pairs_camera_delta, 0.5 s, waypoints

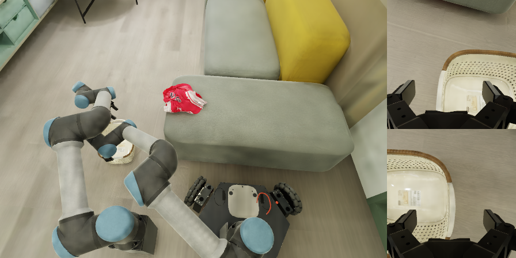R -496 144 1307, 8 46 89, 11 88 -46, 85. L -532 -105 1463, 56 52 64, 11 73 -68, 85. Camera 1433, 3 -54 -84

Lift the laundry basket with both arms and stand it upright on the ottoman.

R: position x=-21 y=+11 z=+20 rotation rx=+0.1 ry=+1.0 rz=+0.9 | L: position x=-9 y=+6 z=+25 rotation rx=-0.4 ry=+1.7 rz=+0.0
